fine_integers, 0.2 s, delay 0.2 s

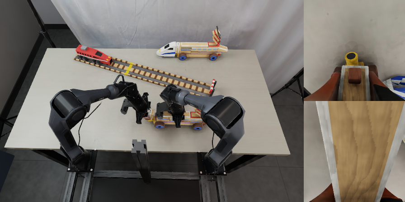R 202 -163 74, 0 -30 -95, 100 -2 0, 31. L 212 -4 67, -8 -37 -93, 99 -17 -2, 31. Camera -192 -49 903, 50 3 -86, 3 -100 -2
20187,-16259,7356,20772,20348,-3183,3125,21233,-365,6740,21907,18618,-4524,3098

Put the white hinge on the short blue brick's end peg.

20378,-16848,7152,20376,20489,-3320,1764,21336,-1736,6906,21854,18555,-4506,1790
